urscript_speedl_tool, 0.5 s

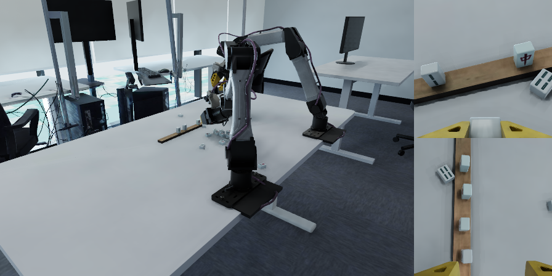R 50 310 1365, -55 76 -34, -75 -28 60, 38. L -6 412 1170, -61 49 62, 76 12 64, 15. Camera 476, 0 39 92, 100 0 0

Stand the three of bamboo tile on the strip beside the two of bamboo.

speedl(in_tool([0.000, 0.000, 0.000, 0.00, 0.00, 0.00]), a=5) # right
rq_move(151) # right
speedl(in_tool([-0.039, -0.002, 0.042, 0.07, -0.01, -0.05]), a=5) # left
rq_move(231) # left
